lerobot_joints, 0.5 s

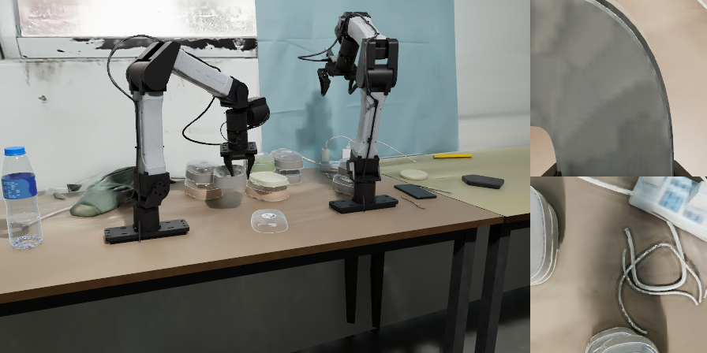R joints -13 76 99 -84 -5 -11, 272 -361 318, 49 -3 -87, -3 -100 2, 98. L joints -70 91 66 -56 -7 -54, 126 27 98, 16 -10 -98, -27 -96 5, 40. Camera -1132 434 429, 90 -35 -25, -36 -93 0
{"right_j1.pos": -13.5, "right_j2.pos": 75.8, "right_j3.pos": 98.5, "right_j4.pos": -83.6, "right_j5.pos": -5.1, "right_j6.pos": -11.0, "right_grip.pos": 100, "left_j1.pos": -69.7, "left_j2.pos": 91.5, "left_j3.pos": 66.1, "left_j4.pos": -56.1, "left_j5.pos": -7.1, "left_j6.pos": -54.0, "left_grip.pos": 40}

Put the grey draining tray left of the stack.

{"right_j1.pos": -13.5, "right_j2.pos": 75.8, "right_j3.pos": 98.5, "right_j4.pos": -83.6, "right_j5.pos": -5.0, "right_j6.pos": -11.0, "right_grip.pos": 100, "left_j1.pos": -70.3, "left_j2.pos": 91.0, "left_j3.pos": 54.1, "left_j4.pos": -42.6, "left_j5.pos": -5.9, "left_j6.pos": -47.5, "left_grip.pos": 36}
